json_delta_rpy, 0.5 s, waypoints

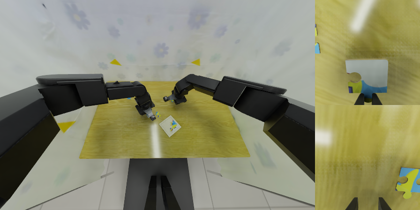R 551 -121 46, 2 -1 -100, 96 28 2, 17. L 471 89 50, 1 -4 -100, -54 84 -4, 6. Base. Camera 218 25 596, 49 -1 -87, 0 -100 1

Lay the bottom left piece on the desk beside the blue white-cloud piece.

{"right": {"position": {"x": -128.9, "y": 31.2, "z": 9.0}, "rotation": {"roll": 0.0, "pitch": 0.4, "yaw": 19.9}, "grip": 0.18}, "left": {"position": {"x": 78.1, "y": 111.3, "z": -4.3}, "rotation": {"roll": 0.1, "pitch": 0.2, "yaw": -6.0}, "grip": 0.03}}
